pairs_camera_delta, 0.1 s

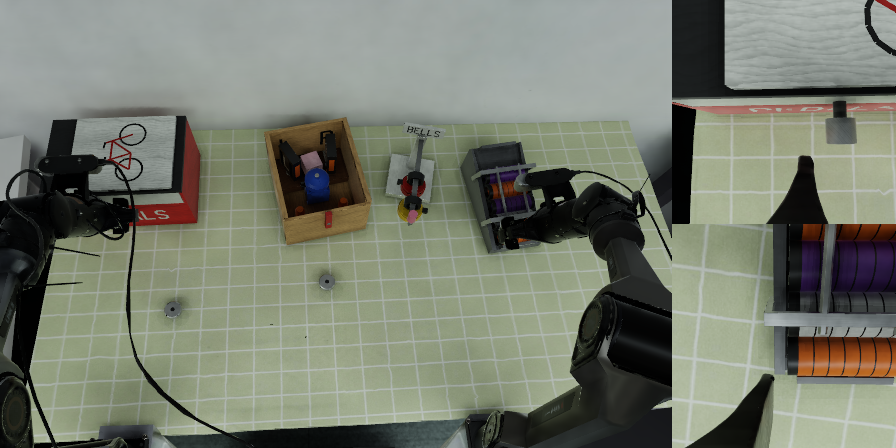R 351 13 916, -8 15 98, 98 -16 11, 100. L -376 -14 831, -6 -3 100, 100 -3 6, 58. Camera 909, 4 -42 -91

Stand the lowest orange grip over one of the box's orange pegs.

R: position x=-2 y=+1 z=+24 rotation rx=+0.0 ry=-0.5 rz=+0.1 grip=+1 | L: position x=+37 y=-5 z=-18 rotation rx=+0.7 ry=+4.7 rz=+10.0 grip=+2
